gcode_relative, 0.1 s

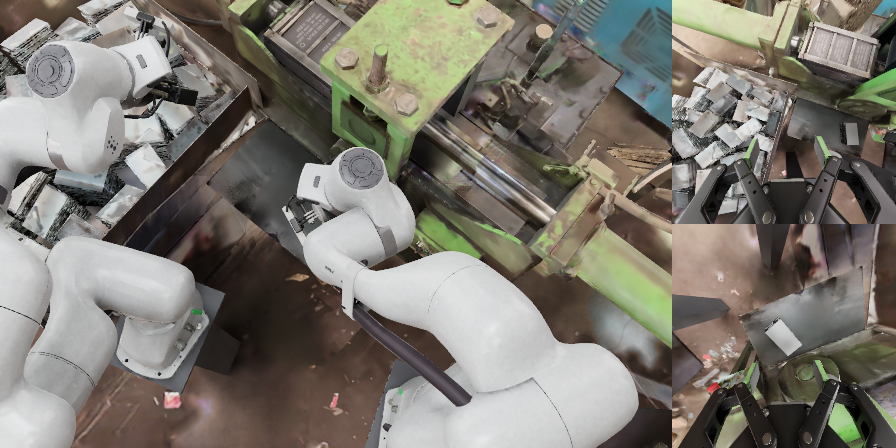R 290 16 193, 6 14 -99, 59 79 15, 88. L 347 363 389, 47 -2 -88, 1 -100 3, 88. Camera -65 -118 1379, 27 10 -96, 36 -93 0

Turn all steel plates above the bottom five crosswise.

T1 G91 G1 X2.3 Y-0.1 Z-13.7 A-1.1 B0.2 C4.1 S87.6
